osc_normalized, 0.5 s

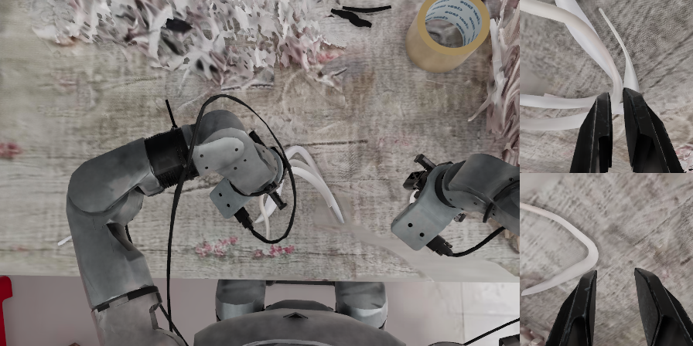R 209 -183 67, 5 14 -99, 63 77 14, 27. L 240 32 52, 9 -15 -99, 80 60 -2, 7. Camera 155 -3 704, 13 9 -99, 1 -100 -9

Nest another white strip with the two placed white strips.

[-0.005, -0.044, -0.018, 0.056, 0.057, -0.058, 0.34, -0.009, -0.058, -0.020, 0.004, -0.009, -0.284, 1.00]
